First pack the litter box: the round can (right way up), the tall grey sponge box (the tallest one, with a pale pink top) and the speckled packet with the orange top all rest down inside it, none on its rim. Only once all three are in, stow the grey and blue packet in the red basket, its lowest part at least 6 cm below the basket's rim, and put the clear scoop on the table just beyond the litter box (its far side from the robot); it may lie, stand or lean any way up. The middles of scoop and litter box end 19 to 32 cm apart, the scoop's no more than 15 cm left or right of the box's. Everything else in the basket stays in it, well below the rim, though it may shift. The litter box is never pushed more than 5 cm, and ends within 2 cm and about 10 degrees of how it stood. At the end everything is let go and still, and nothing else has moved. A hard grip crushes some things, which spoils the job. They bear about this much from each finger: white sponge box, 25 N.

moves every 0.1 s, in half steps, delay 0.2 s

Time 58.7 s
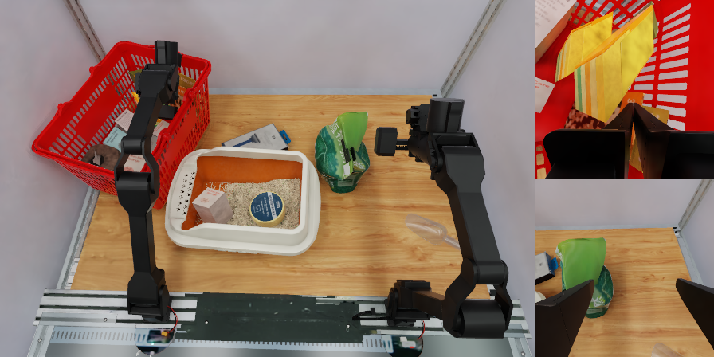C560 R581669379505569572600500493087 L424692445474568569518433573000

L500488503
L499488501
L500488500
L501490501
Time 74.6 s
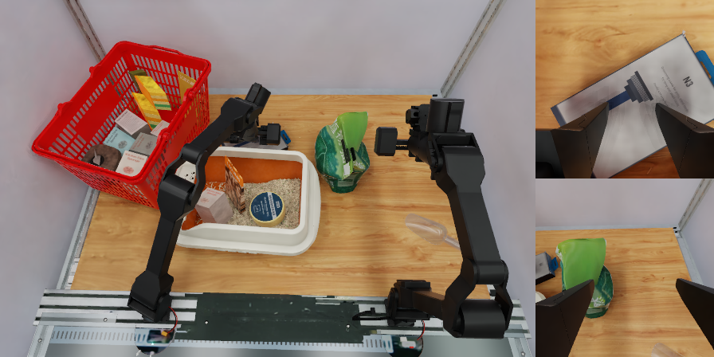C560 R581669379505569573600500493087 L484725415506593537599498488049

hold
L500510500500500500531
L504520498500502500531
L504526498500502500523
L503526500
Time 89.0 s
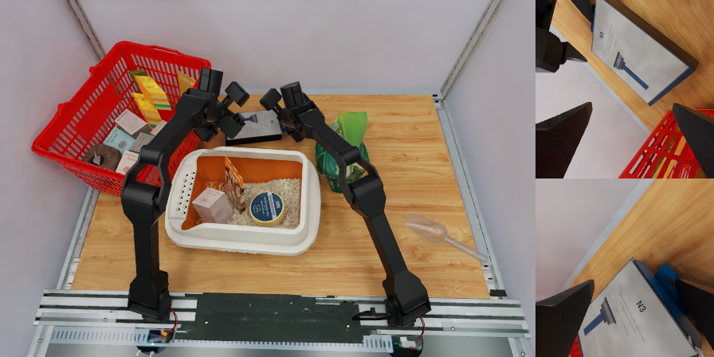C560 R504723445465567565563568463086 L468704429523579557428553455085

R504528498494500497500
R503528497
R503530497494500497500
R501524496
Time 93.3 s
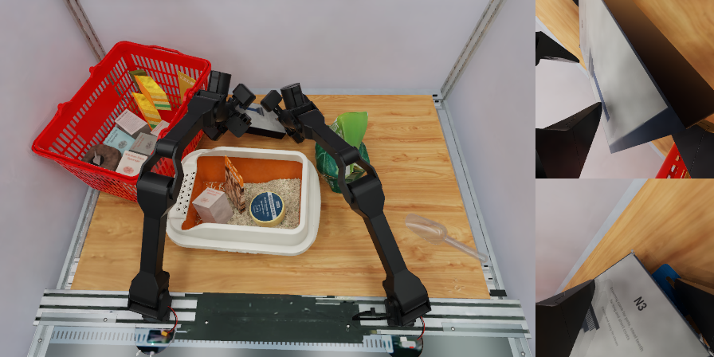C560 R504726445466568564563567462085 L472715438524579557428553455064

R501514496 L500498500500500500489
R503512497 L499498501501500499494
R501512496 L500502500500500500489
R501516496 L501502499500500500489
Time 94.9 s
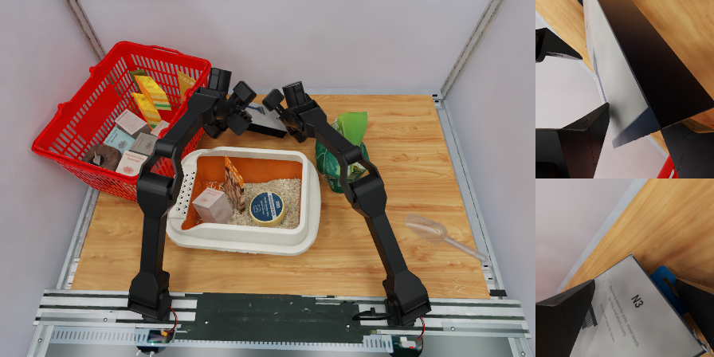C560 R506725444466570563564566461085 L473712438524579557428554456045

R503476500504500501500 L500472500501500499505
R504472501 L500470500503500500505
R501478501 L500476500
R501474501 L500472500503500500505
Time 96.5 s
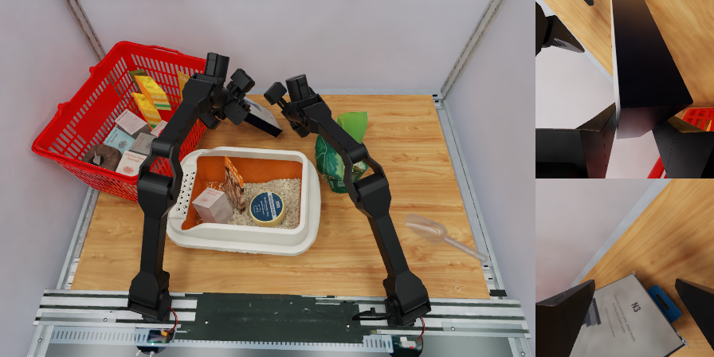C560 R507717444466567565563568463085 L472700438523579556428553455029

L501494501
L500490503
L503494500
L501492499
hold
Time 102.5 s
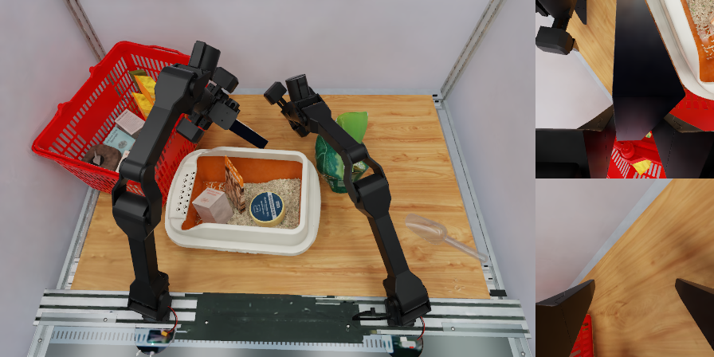C560 R507716445466567565563568463085 L462675405508589546440541431027

L473468500506474481500
L466462499507468477500
L463456496510462471500
L460450494510458468500
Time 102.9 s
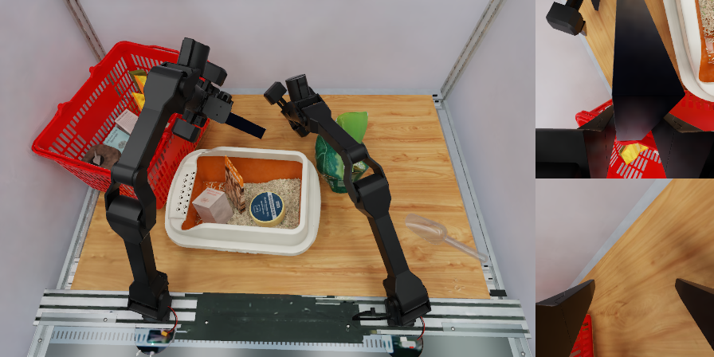C560 R507716445466567565563568463085 L457670405509586550456549425027

L454448494510456466500
L451444488512454463500
L450440484515454460500
L448440483515452457500
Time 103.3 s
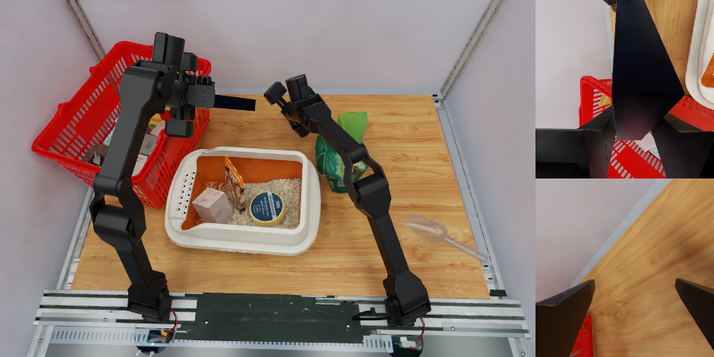C560 R507716445466567565563568463085 L448660403510580559492560421027

L448438477515452454500
L446438473515454454500
L450438471516456452500
L453440468516458452500
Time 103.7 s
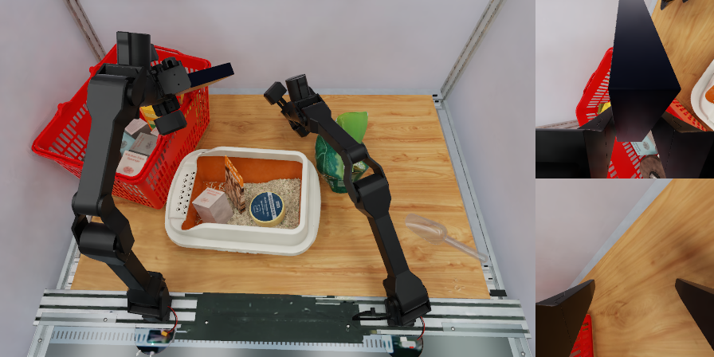C560 R507716445466567565563568463085 L438649399510570571536564432027

L454444467517458454500
L459446465517462454500
L460450464516464455500
L464450462516468458500
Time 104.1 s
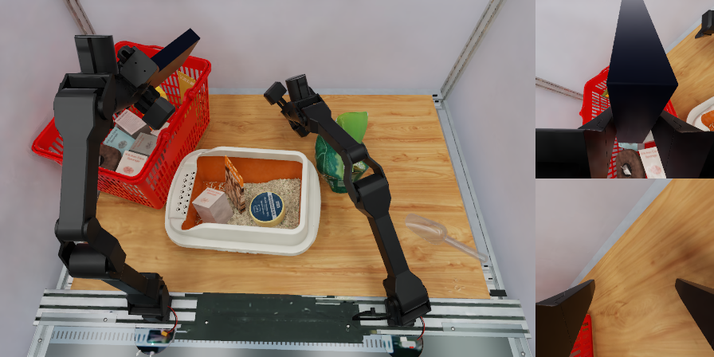C560 R507717445466567565563568463085 L429637393507558581573553456027

L468456466516472461500
L474462469515476465500
L476466470514480470500
L480472474513484474500
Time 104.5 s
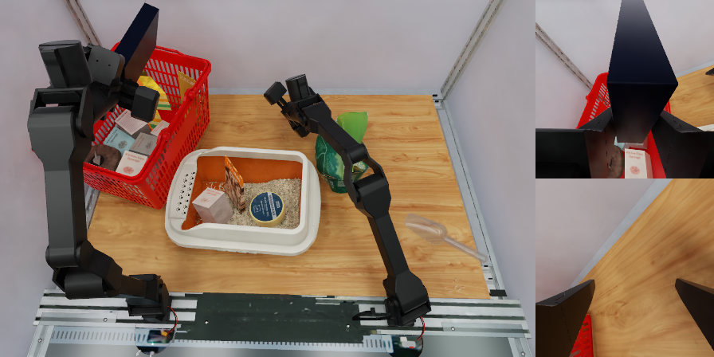C560 R507717445466567565563568463085 L422628386502547588592533480027

L486478479510488480500
L489486485506490484500
L494490489504494490500
L497496497
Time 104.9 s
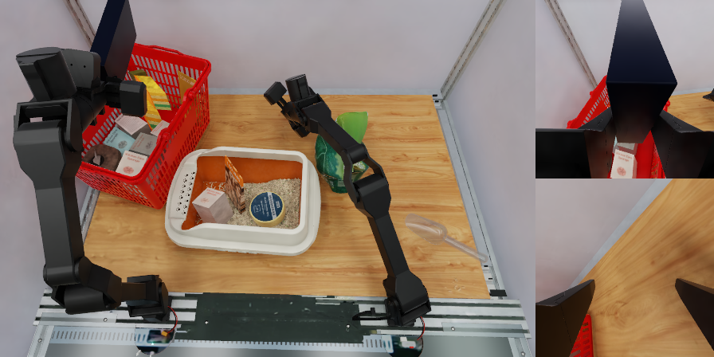C560 R507717445466567565563568463085 L419623381499539592598518493027

hold
hold
hold
hold
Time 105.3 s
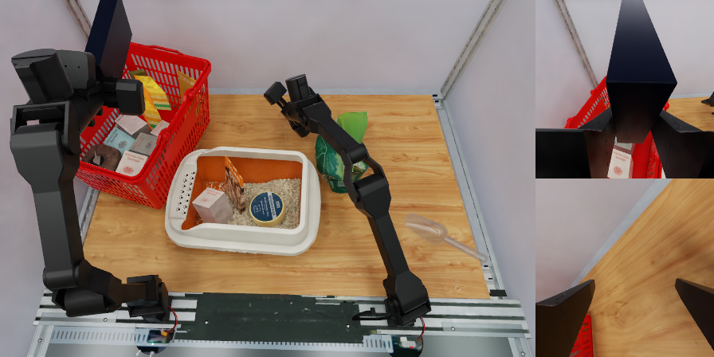C560 R507717445466567565563568463085 L418622380499538592599514495027

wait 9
L496508510
L488532535496494496500
L475566566493488493500
L462602590490484491500
L453634600487480488500
L446658596485476487500
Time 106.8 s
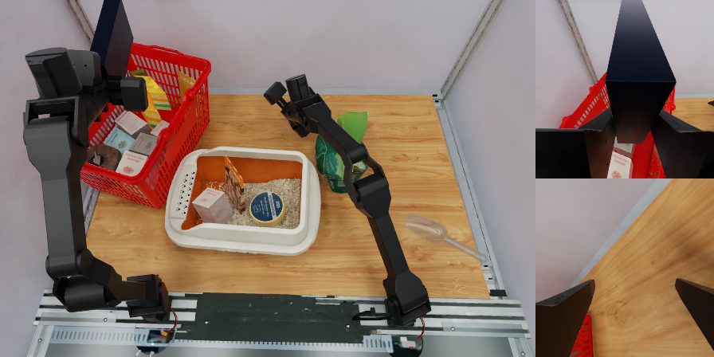C560 R507717445466567565563568463085 L415631389496541591599512499027

L445674579485476487500
L449678559485476487500
L454668536487478488500
L460646518490480491500
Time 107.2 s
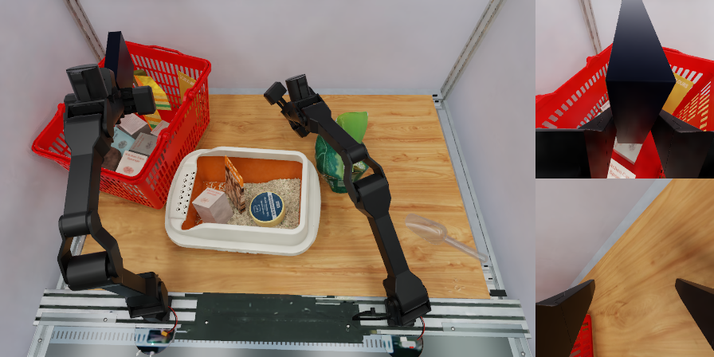C560 R507717445466567565563568463085 L405664406486551585599504514027

L472614504491484495500
L482568500496490496500
L493524499
L499502499500500500505
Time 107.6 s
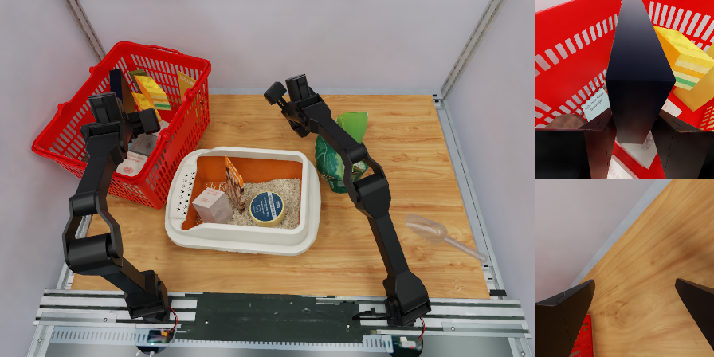C560 R507717445466567565563568463085 L398691408478559578596500527027

hold
hold
L500496500
hold
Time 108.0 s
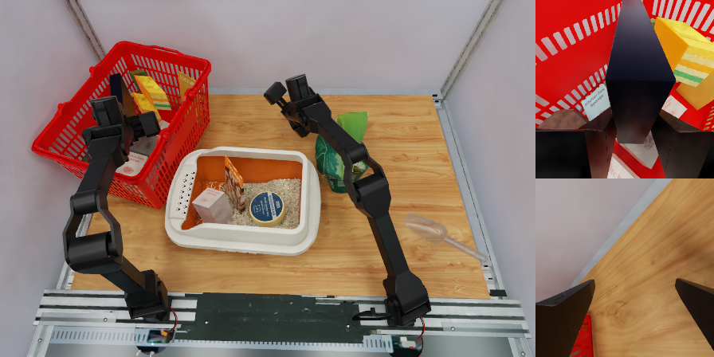C560 R507717445466567565563568463085 L398693408478559578596499528027

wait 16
L501512499491500498500
L500520497483500495500
L500526497477500493500
L503526497478500491500
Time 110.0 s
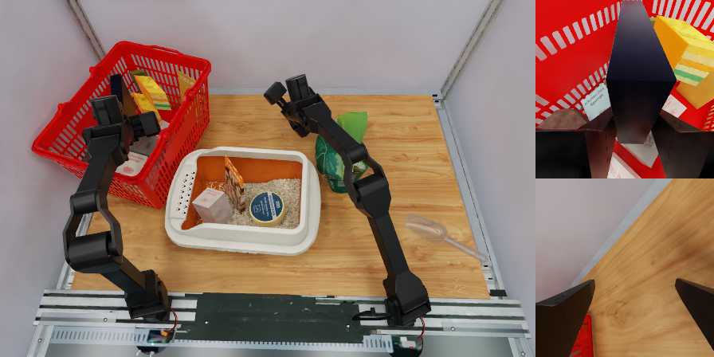C560 R507717445466567565563568463085 L398694408478562576596500528027

L501528496477500493500
L503532497477500493500
L501530496477500493500
L504532496475500491500
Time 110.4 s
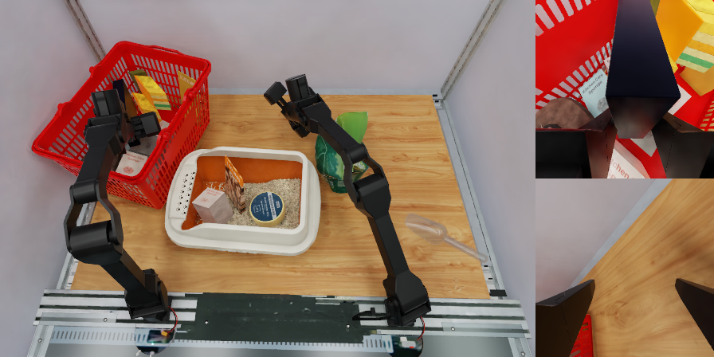C560 R507717445466567565563568463085 L398698407481573566596499528026

L503520497484500494531
L500510500494500497531
L500502500500500500520
hold
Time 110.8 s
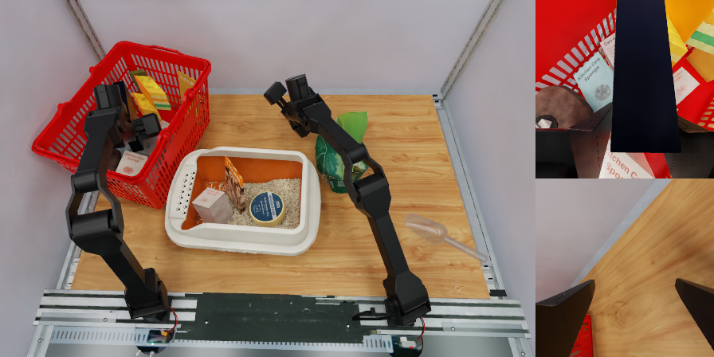C560 R507717445466567565563568463085 L399702406485581556596499528048

hold
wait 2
L500492497
L504484493
L502474491
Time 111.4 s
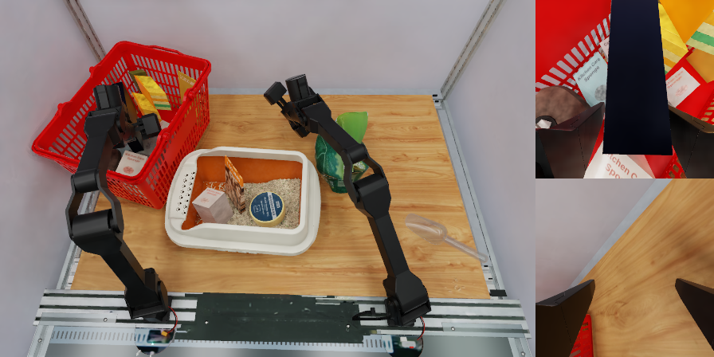C560 R507717445466567565563568463085 L399702406485581556596499528058

L501474493
L502474491
L502476491
L501474493
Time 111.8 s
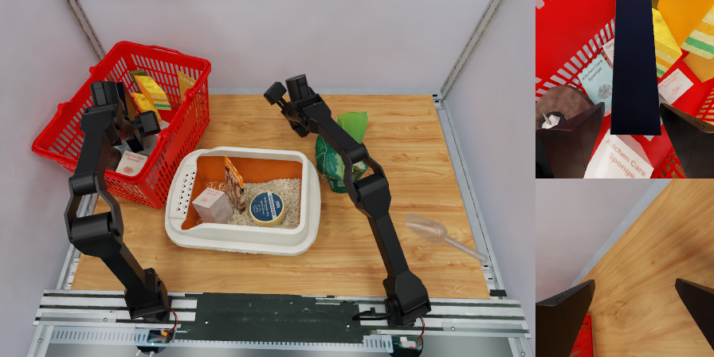C560 R507717445466567565563568463085 L399698404485581556596499528058

L504476493
L502474491
L504474490
L501484496
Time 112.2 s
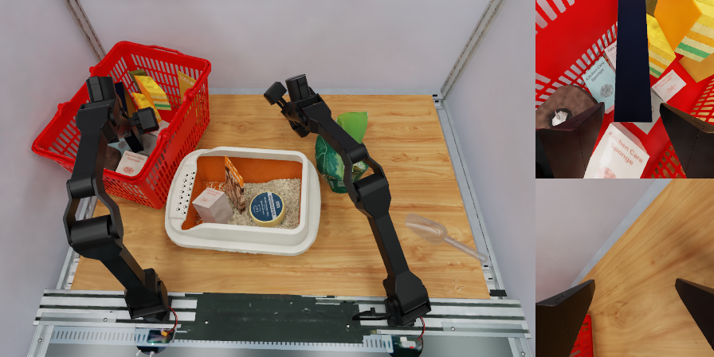C560 R507717445466567565563568463085 L400693403485581556596499528058

L500496497
hold
hold
hold
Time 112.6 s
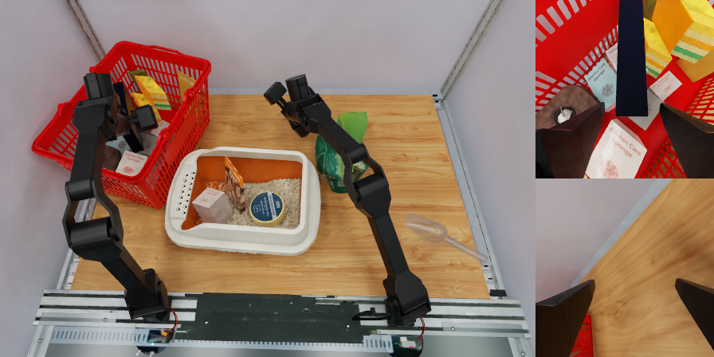C560 R507717445466567565563568463085 L400690402485581556596499528058

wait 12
L501488496
L503450484
L505414464
L513390447
L516390434
L514408434
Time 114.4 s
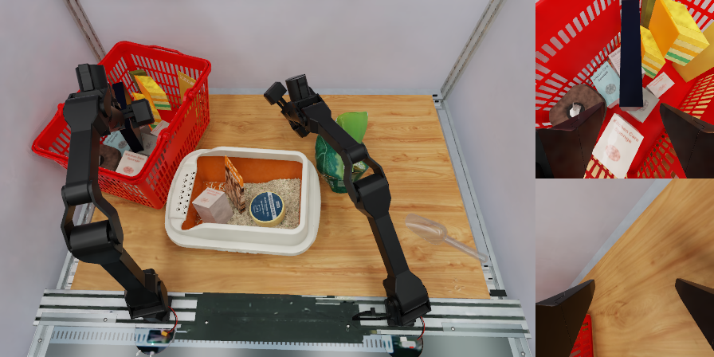C560 R507717445466567565563568463085 L401678397485581556596499528058

L509442454
L505478480
L500498497
hold
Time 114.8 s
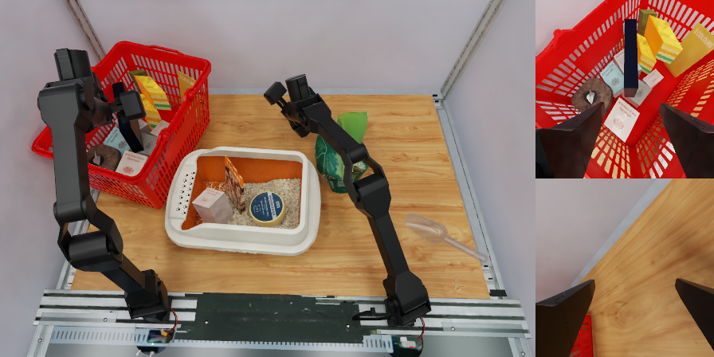C560 R507717445466567565563568463085 L403662387485581556596499528058

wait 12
R503488494500500497500
R512448481505500488500
R519402458509500475500
R532364435512500463500
